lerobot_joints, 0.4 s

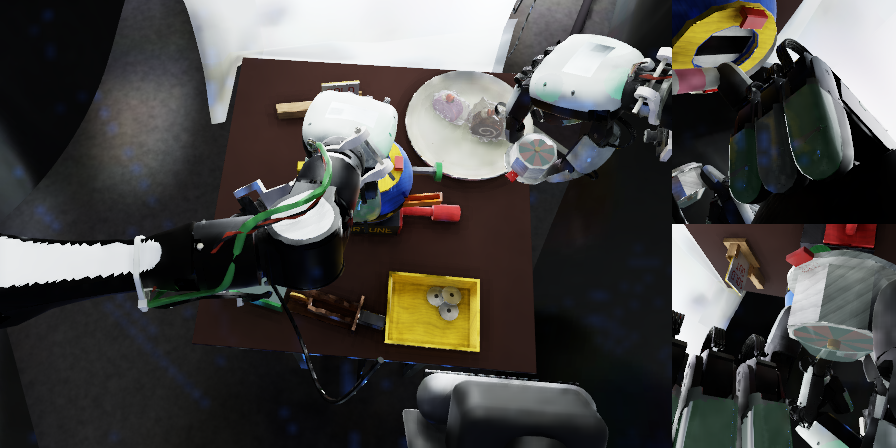R joints 9 -49 74 42 -44 -111, 453 -192 191, -49 52 -70, -74 -67 1, 44, tips 45 106 70, 47 37 75, 21 76 6, 35 74 -10, 48 73 -25. L joints 3 -76 42 68 69 -22, 411 6 164, -1 -50 -87, 100 -1 0, 34, tips 31 -100 73, 31 -40 76, 20 -73 13, 36 -71 1, 49 -73 -16. Camera 131 19 767, 35 3 -94, 7 -100 0
{"right_j1.pos": 8.5, "right_j2.pos": -48.8, "right_j3.pos": 73.9, "right_j4.pos": 41.7, "right_j5.pos": -44.0, "right_j6.pos": -111.5, "right_grip.pos": 47, "right_thumb_x.pos": 44.8, "right_thumb_y.pos": 105.8, "right_thumb_z.pos": 69.6, "right_index_x.pos": 47.2, "right_index_y.pos": 37.0, "right_index_z.pos": 74.9, "right_middle_x.pos": 21.5, "right_middle_y.pos": 75.9, "right_middle_z.pos": 5.6, "right_ring_x.pos": 34.7, "right_ring_y.pos": 73.5, "right_ring_z.pos": -10.4, "right_little_x.pos": 48.1, "right_little_y.pos": 72.5, "right_little_z.pos": -25.0, "left_j1.pos": 2.7, "left_j2.pos": -75.9, "left_j3.pos": 41.5, "left_j4.pos": 68.5, "left_j5.pos": 69.3, "left_j6.pos": -21.8, "left_grip.pos": 35, "left_thumb_x.pos": 31.2, "left_thumb_y.pos": -99.9, "left_thumb_z.pos": 73.3, "left_index_x.pos": 31.4, "left_index_y.pos": -39.5, "left_index_z.pos": 76.0, "left_middle_x.pos": 19.9, "left_middle_y.pos": -73.1, "left_middle_z.pos": 13.3, "left_ring_x.pos": 35.8, "left_ring_y.pos": -71.5, "left_ring_z.pos": 1.3, "left_little_x.pos": 49.0, "left_little_y.pos": -72.8, "left_little_z.pos": -15.8}

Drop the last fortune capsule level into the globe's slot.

{"right_j1.pos": 8.5, "right_j2.pos": -48.8, "right_j3.pos": 73.9, "right_j4.pos": 41.7, "right_j5.pos": -44.0, "right_j6.pos": -111.5, "right_grip.pos": 25, "right_thumb_x.pos": 44.8, "right_thumb_y.pos": 106.0, "right_thumb_z.pos": 69.6, "right_index_x.pos": 47.2, "right_index_y.pos": 36.9, "right_index_z.pos": 75.0, "right_middle_x.pos": 21.5, "right_middle_y.pos": 75.9, "right_middle_z.pos": 5.6, "right_ring_x.pos": 34.7, "right_ring_y.pos": 73.5, "right_ring_z.pos": -10.5, "right_little_x.pos": 48.1, "right_little_y.pos": 72.5, "right_little_z.pos": -25.0, "left_j1.pos": 2.5, "left_j2.pos": -77.1, "left_j3.pos": 43.9, "left_j4.pos": 68.3, "left_j5.pos": 69.0, "left_j6.pos": -21.5, "left_grip.pos": 20, "left_thumb_x.pos": 31.2, "left_thumb_y.pos": -99.9, "left_thumb_z.pos": 73.3, "left_index_x.pos": 31.4, "left_index_y.pos": -39.4, "left_index_z.pos": 76.0, "left_middle_x.pos": 19.9, "left_middle_y.pos": -73.1, "left_middle_z.pos": 13.4, "left_ring_x.pos": 35.8, "left_ring_y.pos": -71.5, "left_ring_z.pos": 1.3, "left_little_x.pos": 49.0, "left_little_y.pos": -72.8, "left_little_z.pos": -15.8}
